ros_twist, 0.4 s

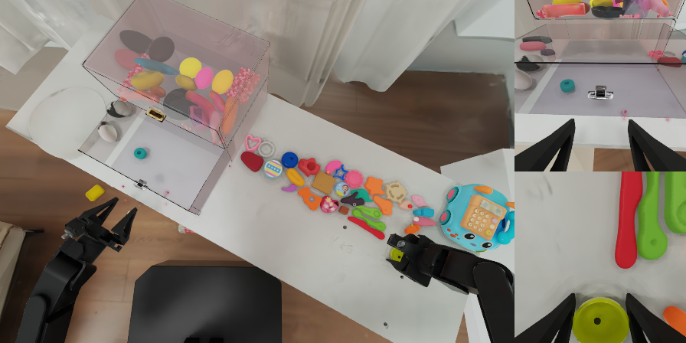R 292 -563 13, 13 23 -96, 87 -50 0, 50. L 391 138 85, 86 -41 -31, -44 -90 0, 53. Camera 339 -188 686, 24 0 -97, 2 -100 1

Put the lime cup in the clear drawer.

right_twist: {linear: {x: 0.016, y: 0.001, z: 0.052}, angular: {x: 0.00, y: -0.06, z: 0.03}}
right_gripper: {position: 0.044}
left_twist: {linear: {x: 0.000, y: 0.000, z: 0.000}, angular: {x: 0.00, y: 0.00, z: 0.00}}
left_gripper: {position: 0.055}
